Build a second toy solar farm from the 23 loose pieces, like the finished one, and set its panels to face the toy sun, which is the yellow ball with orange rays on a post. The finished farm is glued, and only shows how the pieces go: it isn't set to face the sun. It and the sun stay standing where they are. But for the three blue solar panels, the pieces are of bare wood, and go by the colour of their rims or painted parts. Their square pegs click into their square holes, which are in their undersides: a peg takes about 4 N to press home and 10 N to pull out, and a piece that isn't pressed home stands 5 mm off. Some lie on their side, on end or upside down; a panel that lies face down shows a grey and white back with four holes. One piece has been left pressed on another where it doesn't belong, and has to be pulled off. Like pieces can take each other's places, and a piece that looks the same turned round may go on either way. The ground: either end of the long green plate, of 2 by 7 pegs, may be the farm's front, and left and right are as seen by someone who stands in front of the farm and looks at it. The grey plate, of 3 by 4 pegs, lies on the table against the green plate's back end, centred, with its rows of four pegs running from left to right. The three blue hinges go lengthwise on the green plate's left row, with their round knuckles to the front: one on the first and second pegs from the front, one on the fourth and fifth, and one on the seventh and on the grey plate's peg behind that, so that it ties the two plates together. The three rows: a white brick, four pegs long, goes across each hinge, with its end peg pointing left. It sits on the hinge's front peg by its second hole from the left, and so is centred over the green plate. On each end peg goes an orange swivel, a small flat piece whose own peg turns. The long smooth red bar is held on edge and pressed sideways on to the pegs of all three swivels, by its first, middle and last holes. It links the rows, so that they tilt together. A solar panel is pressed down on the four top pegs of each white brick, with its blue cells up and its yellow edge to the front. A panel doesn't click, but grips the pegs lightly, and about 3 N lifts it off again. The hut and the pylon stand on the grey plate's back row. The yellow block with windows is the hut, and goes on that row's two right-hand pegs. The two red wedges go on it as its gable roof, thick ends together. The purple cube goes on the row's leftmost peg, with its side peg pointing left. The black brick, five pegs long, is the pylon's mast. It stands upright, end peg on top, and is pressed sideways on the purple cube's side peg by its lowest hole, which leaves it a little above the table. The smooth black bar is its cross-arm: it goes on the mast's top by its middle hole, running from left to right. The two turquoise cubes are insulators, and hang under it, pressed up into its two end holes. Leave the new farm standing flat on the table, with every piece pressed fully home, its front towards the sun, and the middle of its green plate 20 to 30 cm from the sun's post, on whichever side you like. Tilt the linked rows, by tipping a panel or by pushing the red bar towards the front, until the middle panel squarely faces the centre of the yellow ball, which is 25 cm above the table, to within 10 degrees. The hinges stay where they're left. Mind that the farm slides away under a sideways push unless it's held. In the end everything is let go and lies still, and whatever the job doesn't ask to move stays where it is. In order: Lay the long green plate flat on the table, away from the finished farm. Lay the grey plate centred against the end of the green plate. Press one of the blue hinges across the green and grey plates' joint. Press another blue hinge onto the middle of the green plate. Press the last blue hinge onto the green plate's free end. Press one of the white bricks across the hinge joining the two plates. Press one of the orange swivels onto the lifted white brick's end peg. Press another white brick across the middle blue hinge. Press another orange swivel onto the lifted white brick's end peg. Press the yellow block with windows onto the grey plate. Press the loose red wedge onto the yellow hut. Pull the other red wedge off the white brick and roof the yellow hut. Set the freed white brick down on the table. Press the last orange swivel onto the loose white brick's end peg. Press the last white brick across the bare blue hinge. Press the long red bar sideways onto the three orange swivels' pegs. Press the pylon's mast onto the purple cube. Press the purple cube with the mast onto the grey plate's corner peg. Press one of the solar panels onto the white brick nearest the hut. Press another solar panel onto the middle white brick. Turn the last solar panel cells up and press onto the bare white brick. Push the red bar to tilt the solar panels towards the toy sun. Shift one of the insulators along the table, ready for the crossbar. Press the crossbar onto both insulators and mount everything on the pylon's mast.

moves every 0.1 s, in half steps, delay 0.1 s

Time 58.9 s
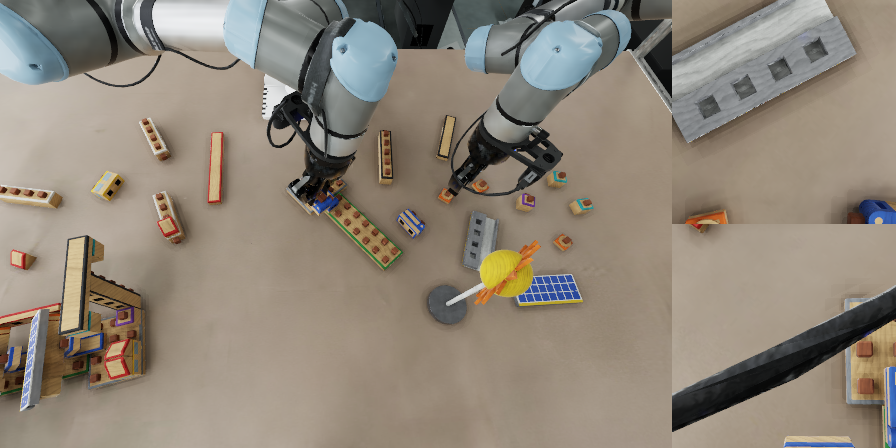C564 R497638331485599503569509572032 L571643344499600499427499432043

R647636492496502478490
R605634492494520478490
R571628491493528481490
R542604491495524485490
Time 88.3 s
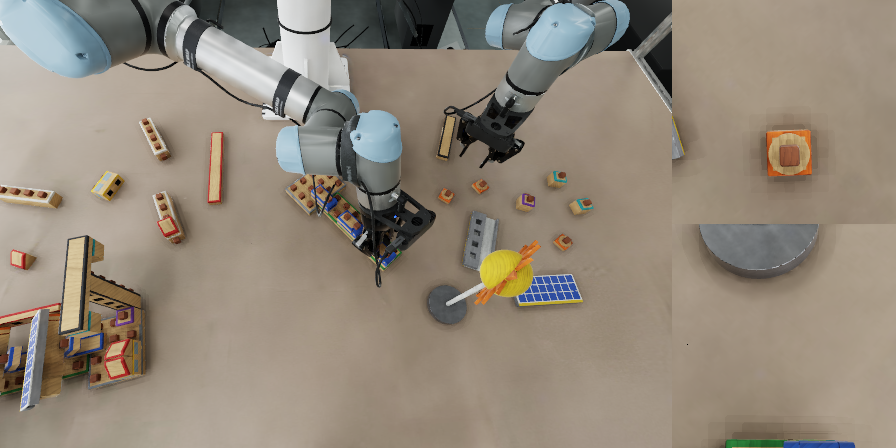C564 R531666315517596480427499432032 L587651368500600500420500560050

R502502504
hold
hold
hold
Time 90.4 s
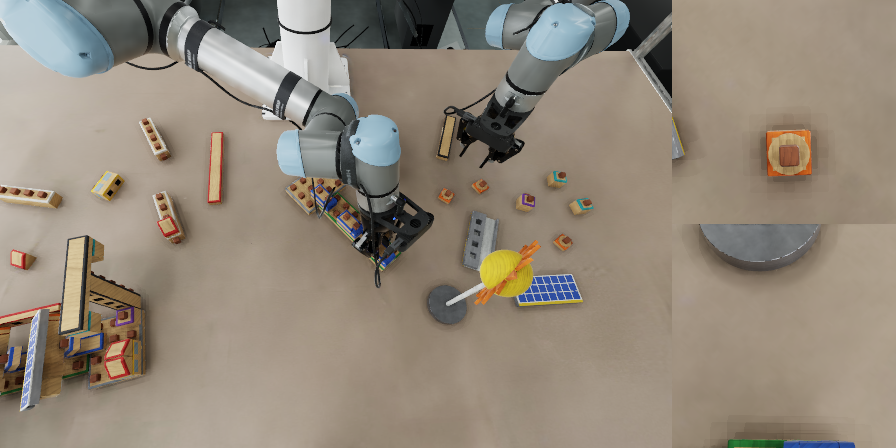C564 R531668315517597481427499432032 L587651368500600500420500560050

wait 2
R500502500
R498504501
R498506501
R496508502
R496510502
R495512503
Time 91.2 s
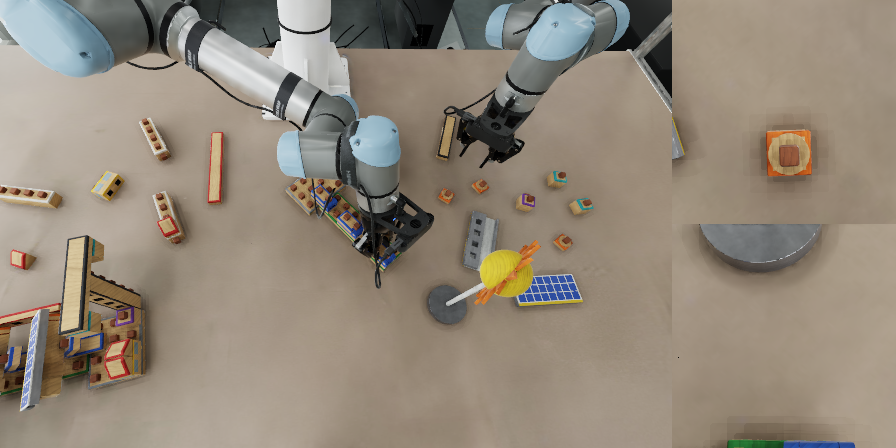C564 R531668315518596480427500432032 L587651368500600500420500560050

R495512503
R495512503
R493514503
R493514503
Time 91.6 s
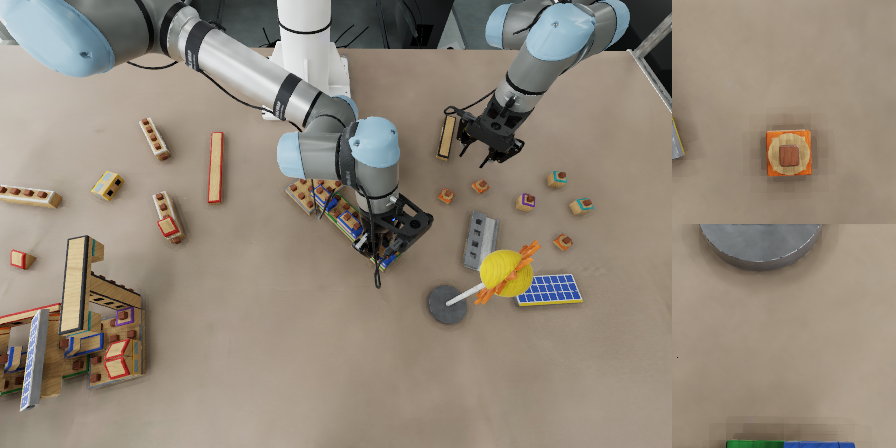C564 R531669315518596480427500432032 L587651368500600500420500560050

R493512503
R491512504
R490512502502500504490
R490512502
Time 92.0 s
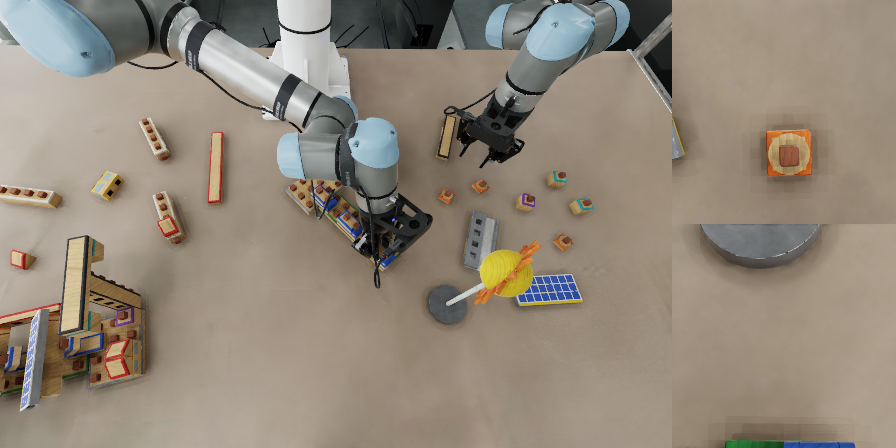C564 R531669315518596480427500432032 L587651368500600500420500560050

R490512502
R500500500500500500490
hold
R498498501
R498496501
hold
R498496501
R496498500
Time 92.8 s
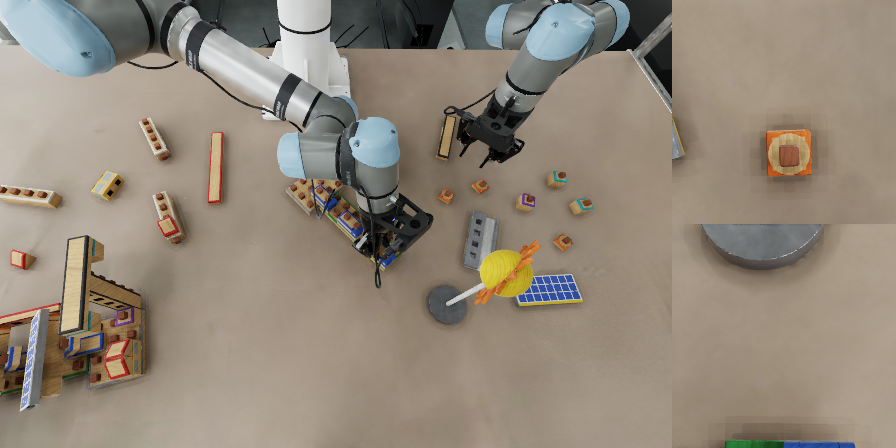C564 R532669315518596480427500431032 L587651368500600500420500560050

R496498500
R496498500
R497498499
hold
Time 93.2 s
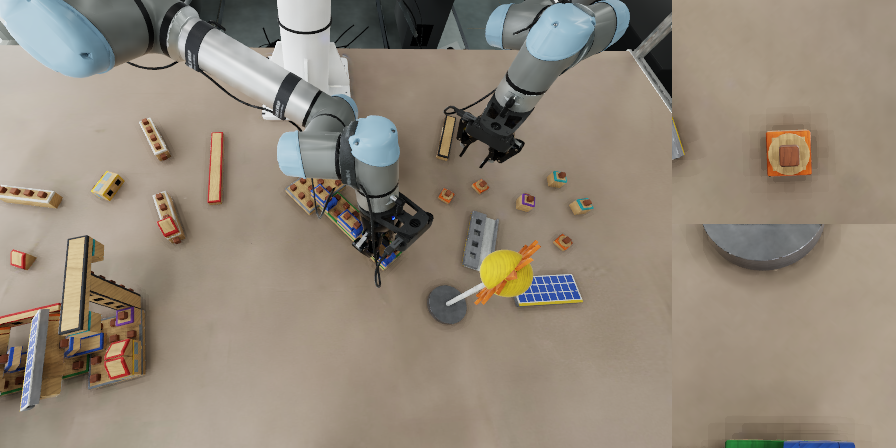C564 R531669315518596480427500431032 L587651368500600500420500560050

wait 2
R499504498
R499506498
R499506498
R499506498
R499504498500500500514
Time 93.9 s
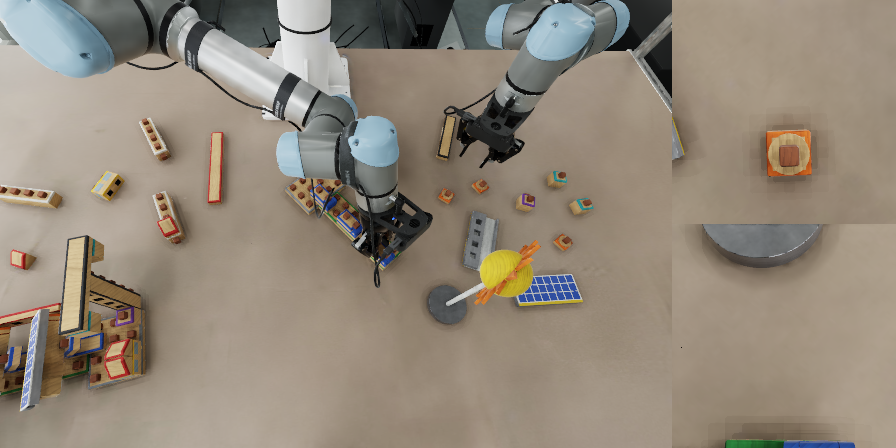C564 R531669315518596480427500432032 L587651368500600500420500560050

R501502497500500500512
R502502499500500500512
R502500499500500500512
R497478504500500500512
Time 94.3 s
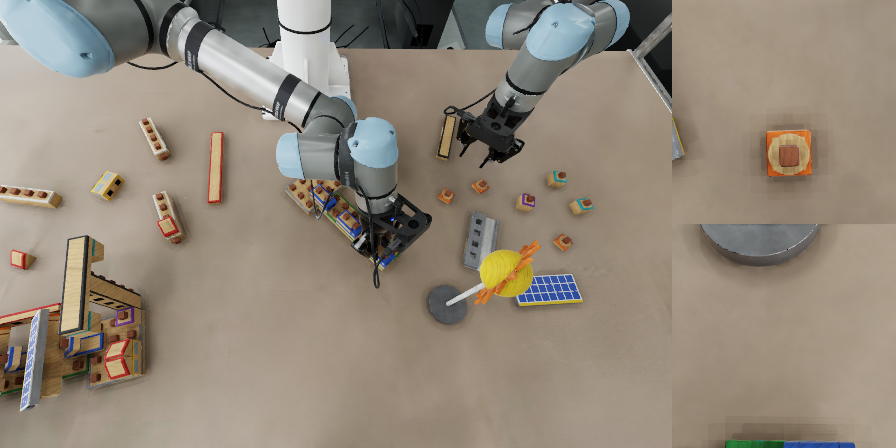C564 R531670315518596480427500432038 L587651368500600500420500560050

R495456509
R491436513500500500507
R481428516501500502507
R459438526502502504507
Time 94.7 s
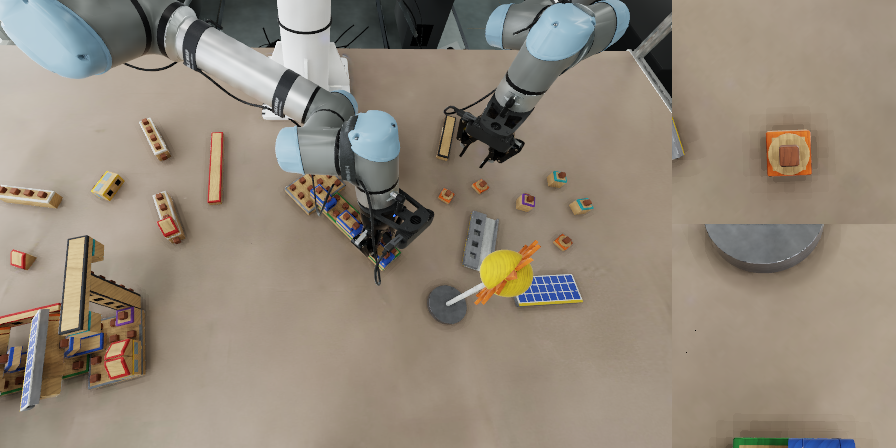C564 R531665316518596480427500432044 L587651368500600500420500560050

R439448536504502503507
R401462556504504505500
R366472573507506506500
R336478589507506506500
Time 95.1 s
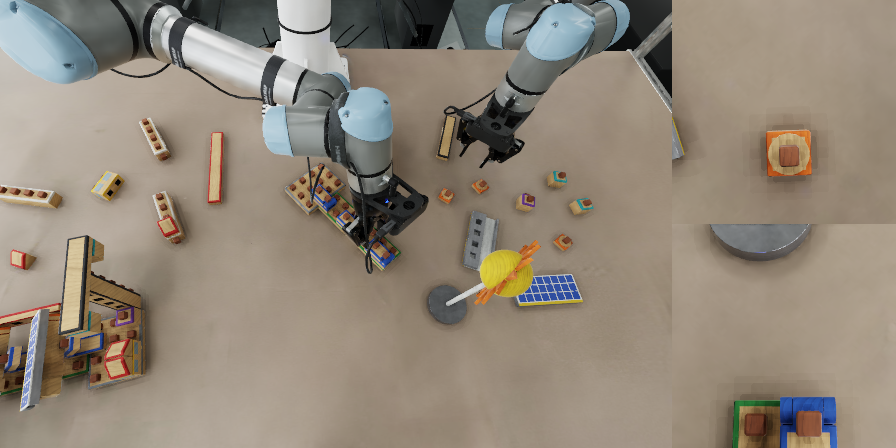C564 R524659320517597481426500432050 L587651368500600500420500560050

R314482602508506507500
R301488613510506506500
R294488616510506506500
R290490618510506506500
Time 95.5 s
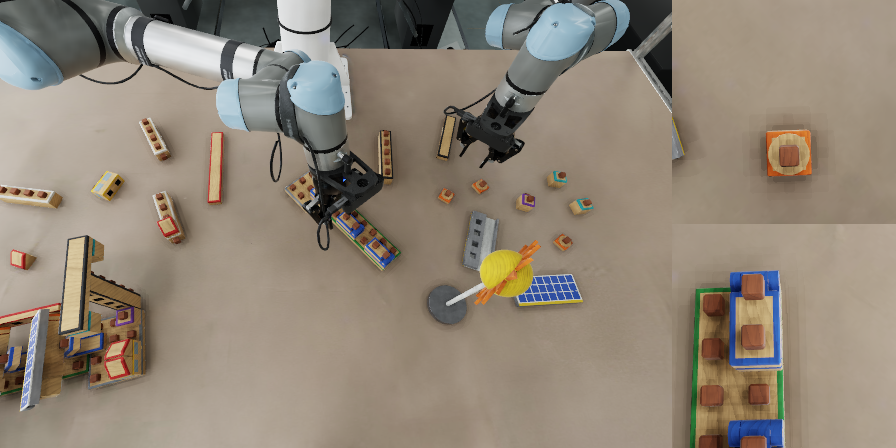C564 R504657331514598484425500434050 L587651368500600500420500560050

R288492619508506507500
R288494619508506507500
R287494619508506507500
R288496619507506506500
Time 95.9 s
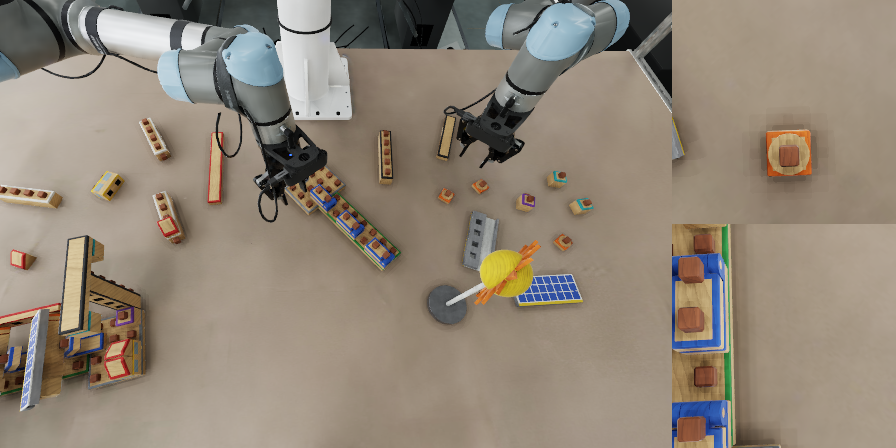C564 R479656344511599487423500436050 L587651368500600500420500560050

R288496617507506506500
R288496617507506506500
R288496617507506506500
R289498616509506505500
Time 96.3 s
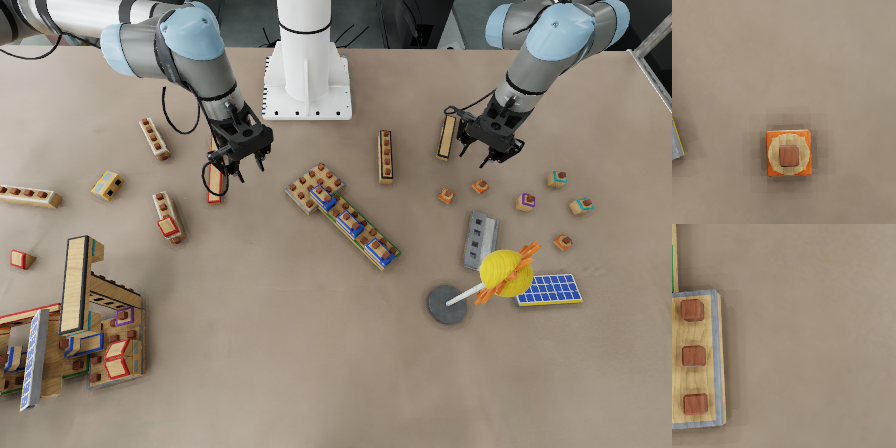C564 R453656358508599490421500438050 L587651368500600500420500560050

R289498616510506506500
R289500616510506506500
R289500616508506507500
R293502614508506507500
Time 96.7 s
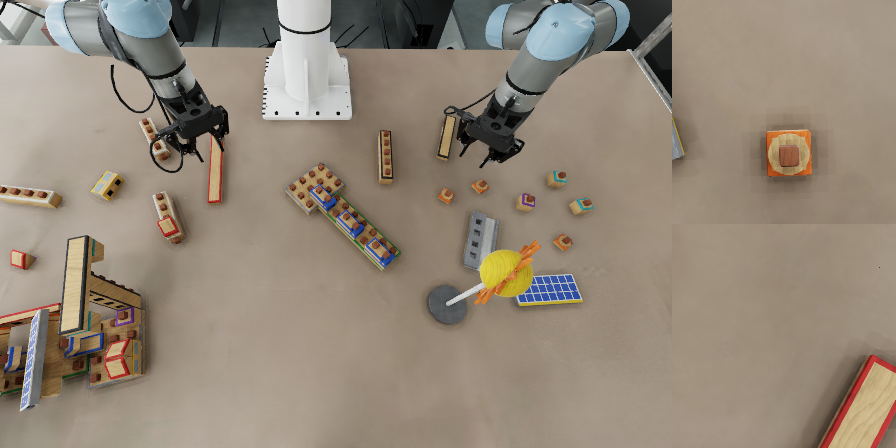C564 R428656372506600493420500440050 L587651368500600500420500560050

R296502611508506507500
R309504602507506506500
R324506595507506506500
R348508581507506506500
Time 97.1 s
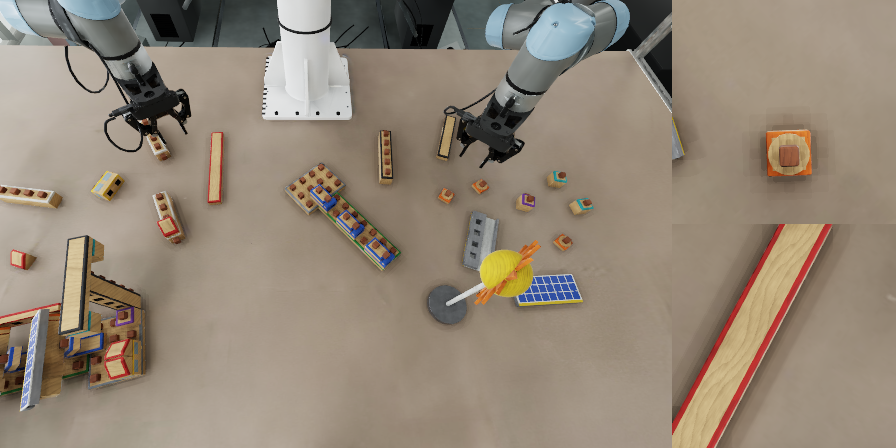C564 R403657385503600496418500443050 L587651368500600500420500560050

R371508568506504504500
R401510552506504504500
R427512537506504504500
R454510524
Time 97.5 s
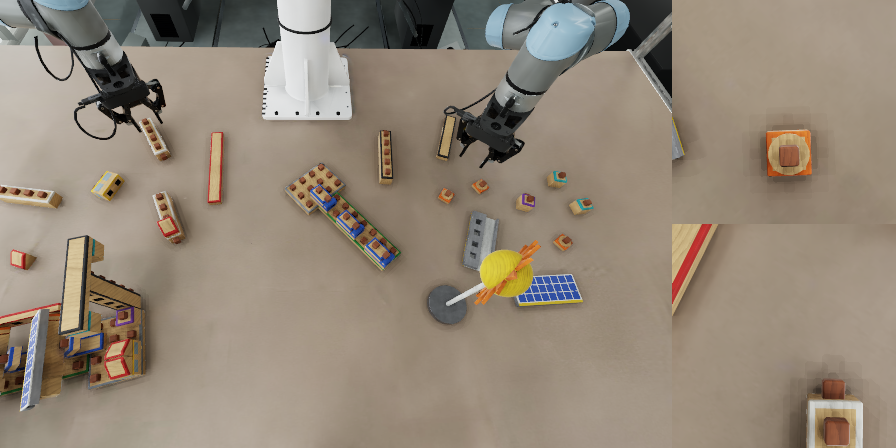C564 R387659393501600499417500444050 L587651368500600500420500560050

R471508514
R484506508
R492502506
R495500504
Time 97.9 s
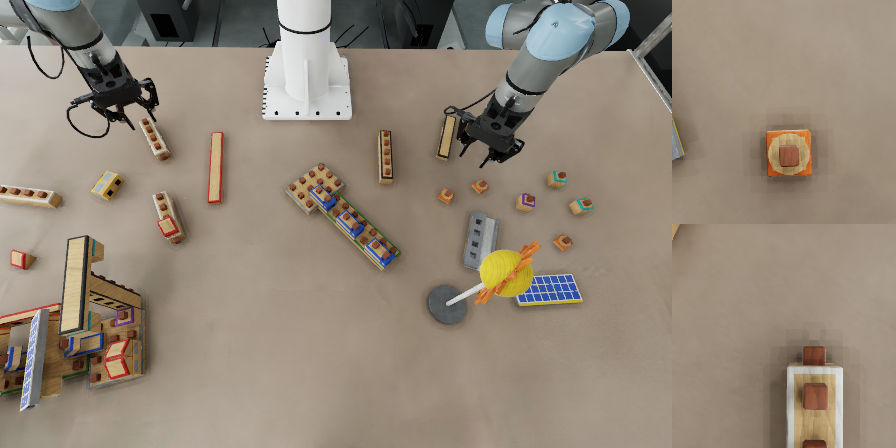C564 R383660395500600500416500445050 L587651368500600500420500560050

R495500504
R497500504
hold
hold
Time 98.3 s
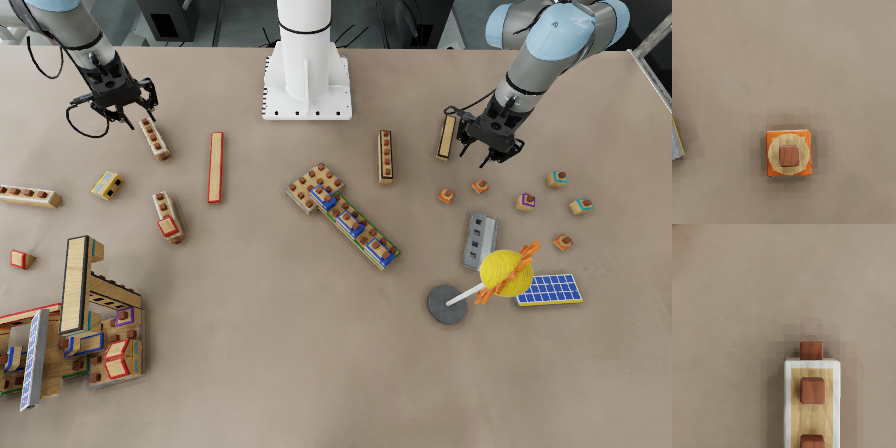C564 R383660395499600501416500445050 L587651368500600500420500560050

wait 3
R508512489 L492516488
R515526480 L485532478
R518544474 L471564458500498500500
R520558468 L460588444500496500500
R515568475 L458604440500494500500
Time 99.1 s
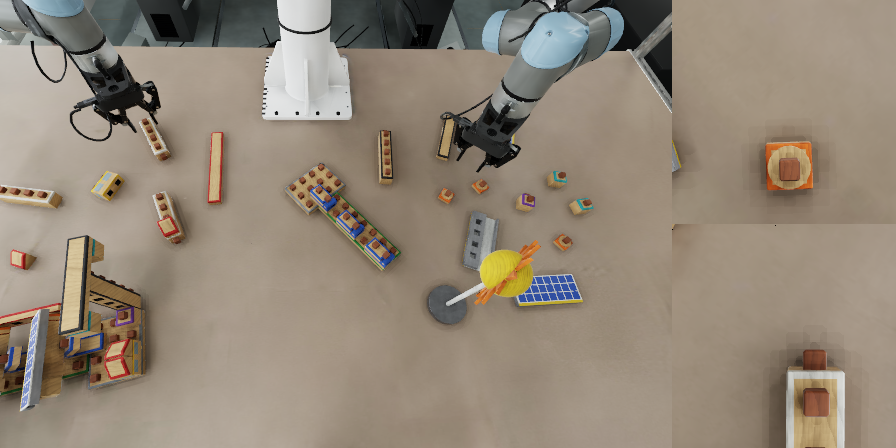C564 R384662394500600501416500445050 L585654366500600500420500560050

R511572481 L460612444500494500500
R506564490 L471606458
R504554494 L481600474
R503538496 L490582485
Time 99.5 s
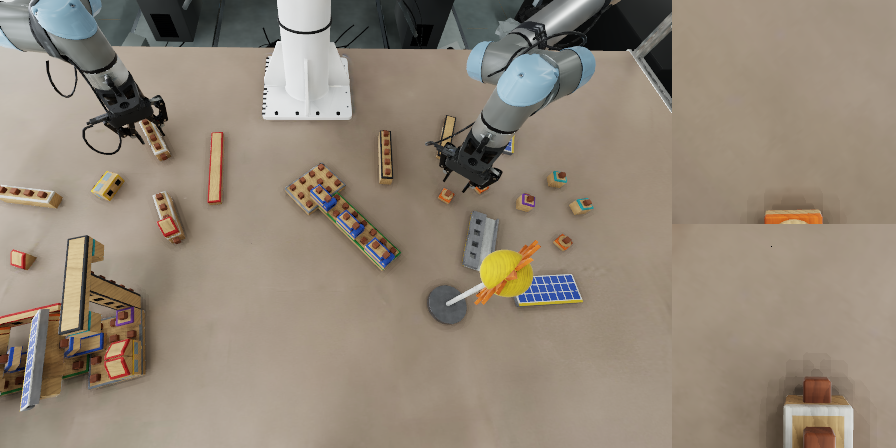C564 R385670392500600501416500445050 L580667359500600500419500558050

R502524499 L495568494
R502514499 L498546496
R502508499 L499528498
R500504500 L500516500
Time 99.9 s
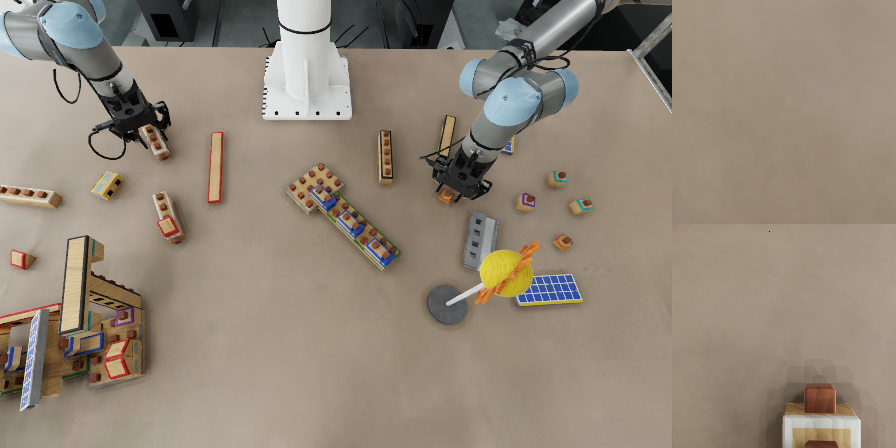C564 R386673392500600501416500445050 L579675358500600500418500558050

R500504500 L500508500
L500504500
hold
R499500498497500499460
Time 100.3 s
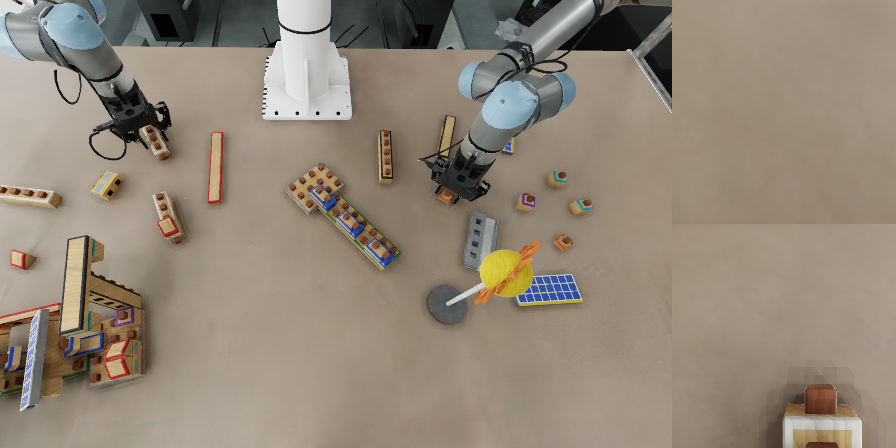C564 R386674392500600501416500445050 L579676358500600500418500558050

R499498498497500499460
R500498500499500498460 L500500500500500500460
L500498500500500500460
R498498501500500500460 L500498500500500500460
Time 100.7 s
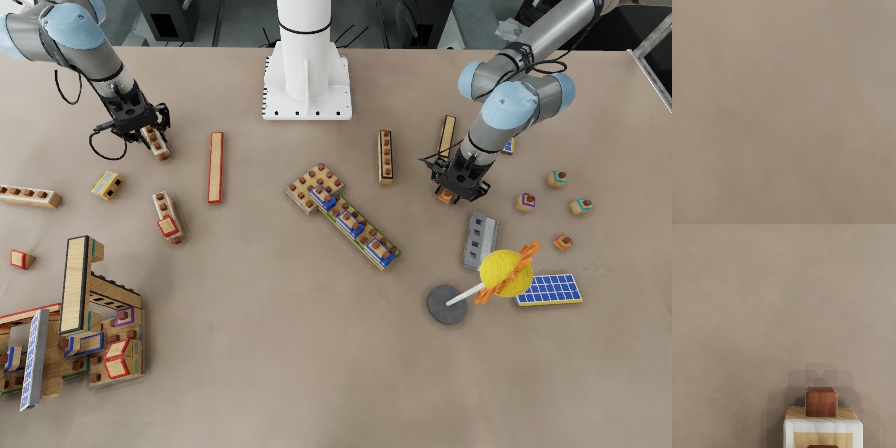C564 R386674391500600500416500445037 L579677358500600500418500558050

R500498500500500500468
R500500500501500502468 L500498500500500500464
R500500500500500500468 L500498500500500500470
L500498500500500500470
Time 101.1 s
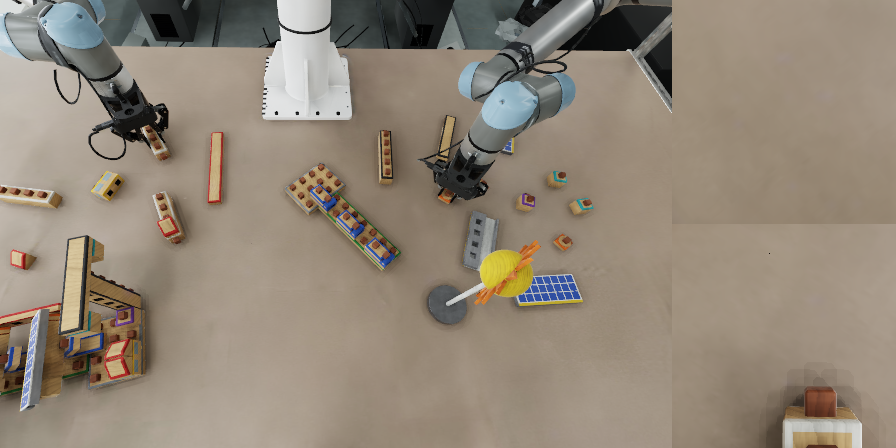C564 R385674391500600500416500445032 L579676358500600500418500558031

L500500500500500500470
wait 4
R500480500 L502478499
R500460500 L502456499
R507442497496502497490 L490434498505504497490
R511432495493504494490 L480420496511510495490
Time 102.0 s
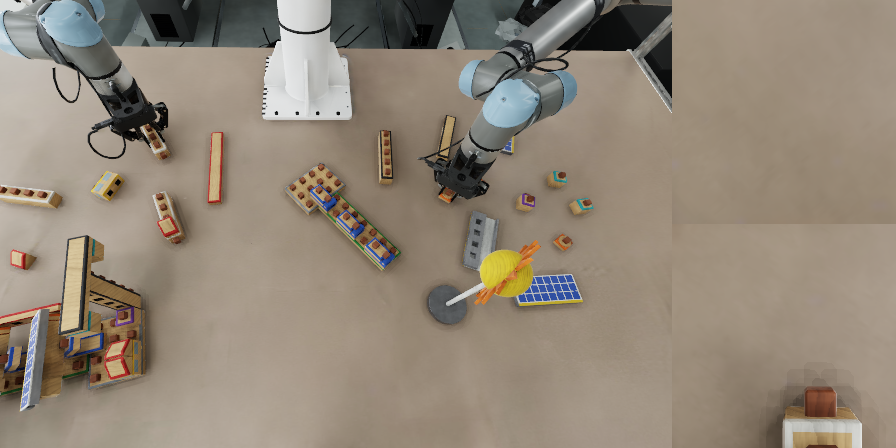C564 R386672391500600500416500445032 L579674358500600500418500558031

R543430484484508485490 L444404489521518492490
R573432472476514478490 L407392482529526491490
R619430457467518469490 L370378473538532491490
R653428445460520463490 L340368467543534493490
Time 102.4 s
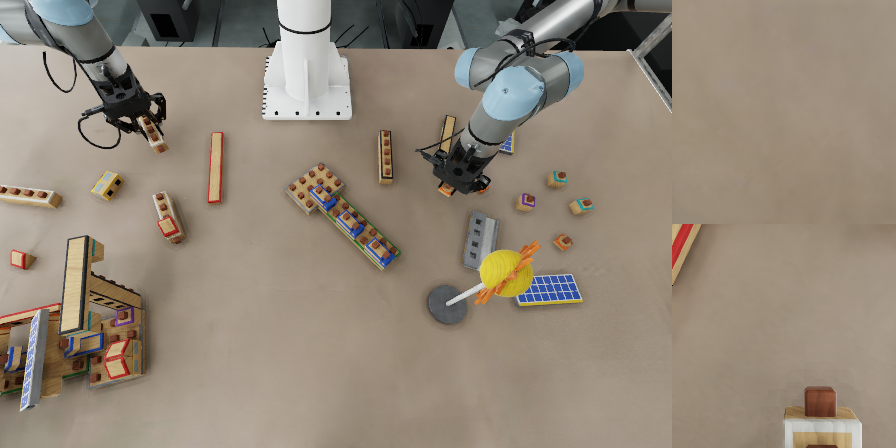C564 R390664390505600494415501448032 L574664357504600507422498563031

R681428434459522460490 L321360464545534496490
R699426429456522459490 L311358462547532497490
R709428427458522458490 L303358463547530502490
R713428425458522458490 L299358463546530504490
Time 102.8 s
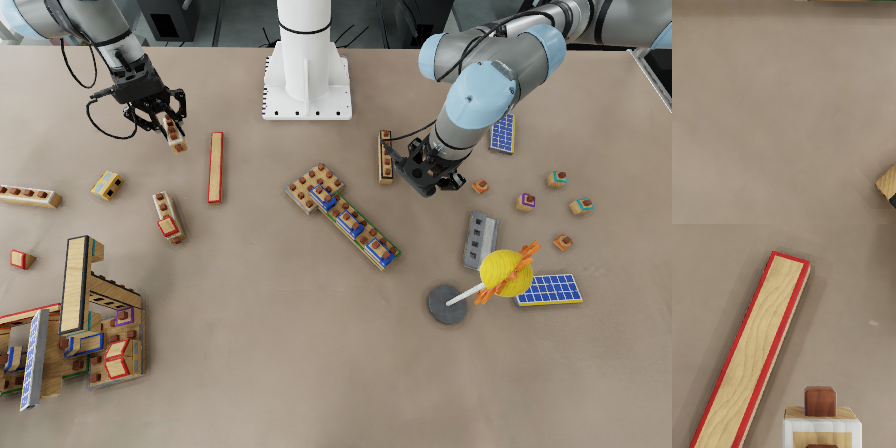C564 R410656382519595476411506454032 L554649353508597524432488572031

R714428424458520458490 L296358462546526509490
R714432424459520460490 L294360463545524512490
R714432424460520462490 L297366464545522516490
R714432424460520463490 L300372467544520519490
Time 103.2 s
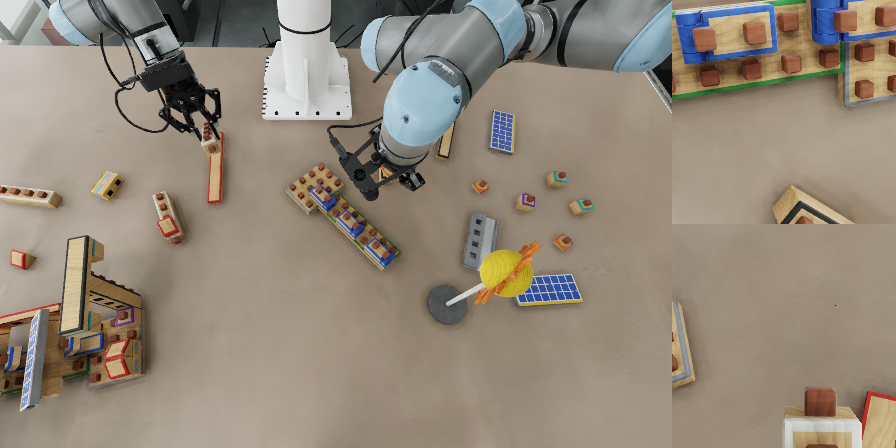C564 R436648373532585458409514460032 L530633348510590542441472576031

R711434426463518464490 L318386472539516521490
R706436426464518466490 L334398477536512520490
R690440434468516471490 L361420487531510523490
R677444438472514474490 L384440493528508522490
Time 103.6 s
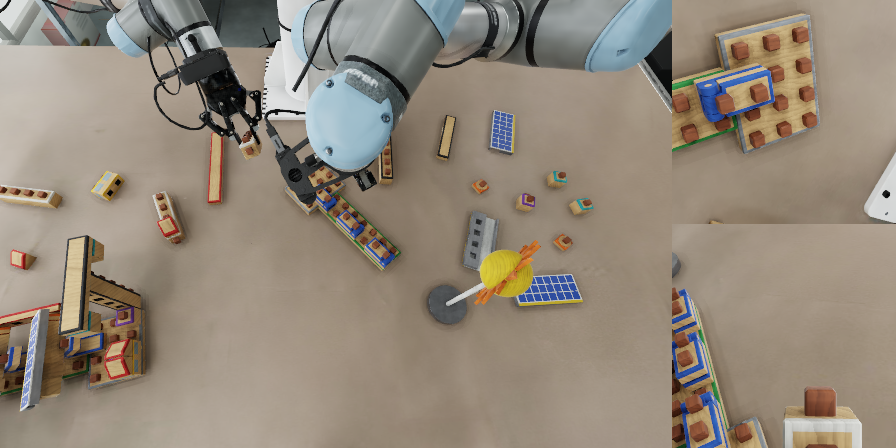C564 R461640364540572443409522464032 L508619345507583556450454573031

R650452448478512477490 L420468505521504517490
R629458454482510482490 L448492512514502511490
R598466464487508486490 L472502511508500507490
R573474472489506492490 L485506510
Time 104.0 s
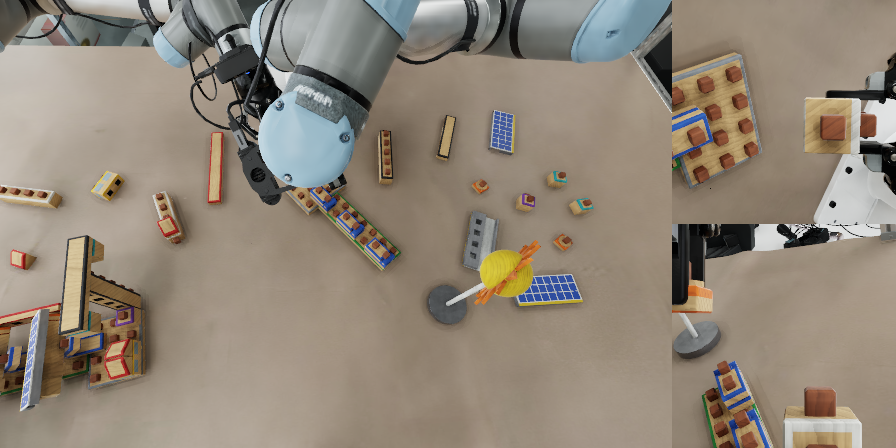C564 R480634357543561434410528467032 L497614344502577564455444570031

R547482482493504494490 L491506509
R528490489 L494504505
R514494493 L497502504
R507498497 L499502503
